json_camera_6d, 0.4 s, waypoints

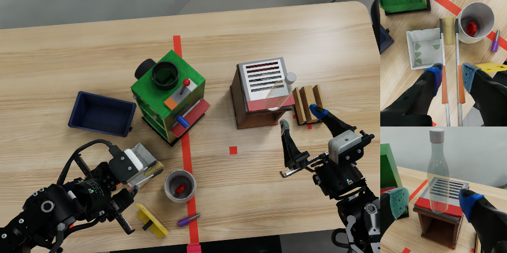R 198 -21 609, -44 -84 31, 90 -43 11, 56. L -118 112 651, 39 -5 92, 63 75 -22, 21. Camera 813, 0 -26 -96
{"right": {"position": [0.198, -0.021, 0.609], "rotation": [-0.045, -0.325, -0.945, 0.896, -0.432, 0.106], "gripper": 0.056}, "left": {"position": [-0.118, 0.112, 0.651], "rotation": [0.678, -0.662, -0.320, 0.625, 0.748, -0.223], "gripper": 0.021}}

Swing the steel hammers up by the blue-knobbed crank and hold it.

{"right": {"position": [0.198, -0.021, 0.610], "rotation": [-0.045, -0.326, -0.944, 0.896, -0.432, 0.106], "gripper": 0.056}, "left": {"position": [-0.081, 0.116, 0.637], "rotation": [0.680, -0.676, -0.285, 0.646, 0.736, -0.202], "gripper": 0.000}}
